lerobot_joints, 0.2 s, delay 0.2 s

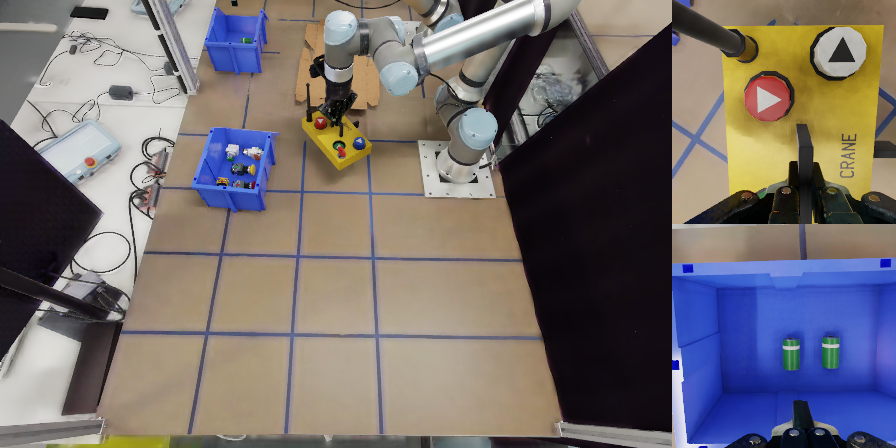R joints 91 -35 23 -79 -90 3, 835 -228 226, -1 1 -100, -3 -100 -1, 0. L joints -76 -83 -114 -73 90 68, 440 349 212, -1 0 -100, -81 -59 0, 10. Camera 465 1133 1020, -3 -46 -89, -100 -1 3
{"right_j1.pos": 90.9, "right_j2.pos": -34.6, "right_j3.pos": 22.8, "right_j4.pos": -78.9, "right_j5.pos": -89.9, "right_j6.pos": 2.8, "right_grip.pos": 0, "left_j1.pos": -75.6, "left_j2.pos": -82.6, "left_j3.pos": -114.4, "left_j4.pos": -73.1, "left_j5.pos": 90.1, "left_j6.pos": 68.3, "left_grip.pos": 12}

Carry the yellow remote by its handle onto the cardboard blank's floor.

{"right_j1.pos": 90.9, "right_j2.pos": -34.6, "right_j3.pos": 22.8, "right_j4.pos": -78.9, "right_j5.pos": -89.9, "right_j6.pos": 2.8, "right_grip.pos": 0, "left_j1.pos": -75.7, "left_j2.pos": -82.1, "left_j3.pos": -113.2, "left_j4.pos": -74.7, "left_j5.pos": 90.1, "left_j6.pos": 68.2, "left_grip.pos": 0}
